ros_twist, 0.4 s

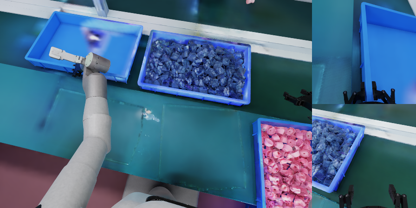R 557 -444 169, 74 30 -60, 36 -93 -2, 70. L 544 551 62, 17 74 -65, 97 0 25, 15. Camera 139 53 860, 35 7 -93, 20 -98 0

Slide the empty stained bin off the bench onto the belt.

right_twist: {linear: {x: 0.000, y: 0.000, z: 0.000}, angular: {x: 0.00, y: 0.00, z: 0.00}}
right_gripper: {position: 0.070}
left_twist: {linear: {x: 0.001, y: 0.000, z: -0.041}, angular: {x: 0.01, y: -0.10, z: 0.01}}
left_gripper: {position: 0.000}
